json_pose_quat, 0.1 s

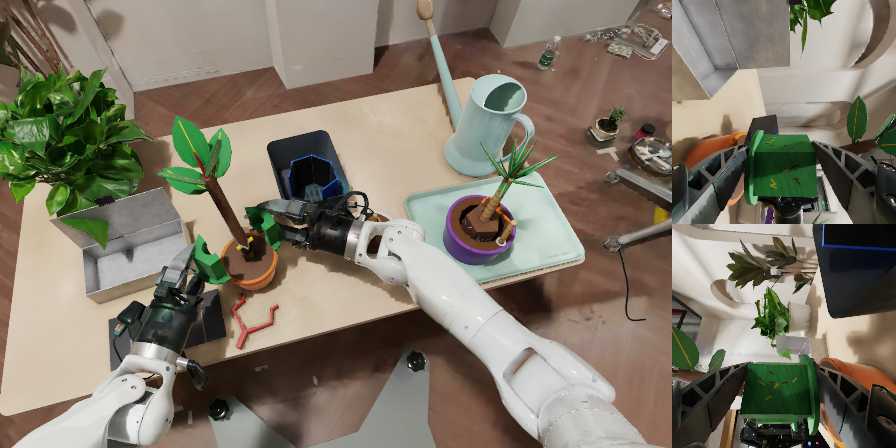R 510 44 145, 48 87 -1, 0 0 -100, 68. L 450 177 150, 92 -40 -3, 2 -4 100, 68. Camera 104 0 817, 48 -10 -87, -20 -98 0
{"right": {"position": [0.510, 0.044, 0.145], "rotation": [0.683, -0.687, 0.178, -0.176], "gripper": 0.068}, "left": {"position": [0.450, 0.177, 0.150], "rotation": [0.576, 0.606, 0.387, 0.389], "gripper": 0.068}}

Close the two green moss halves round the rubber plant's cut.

{"right": {"position": [0.512, 0.045, 0.150], "rotation": [0.685, -0.684, 0.174, -0.179], "gripper": 0.054}, "left": {"position": [0.453, 0.170, 0.151], "rotation": [0.583, 0.596, 0.388, 0.393], "gripper": 0.054}}
